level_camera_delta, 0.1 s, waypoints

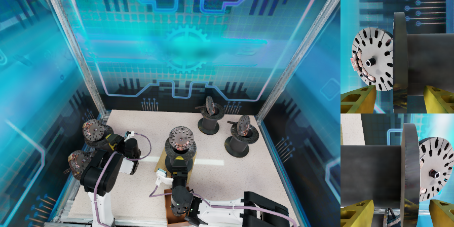R 49 676 330, 5 2 100, -3 -100 2, 53. L -323 737 482, -88 0 48, -1 100 -1, 50. Camera 895, 1 73 68, 100 -1 0

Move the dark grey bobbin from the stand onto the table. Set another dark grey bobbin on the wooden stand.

R503492515501503502492 L491499503500501500493
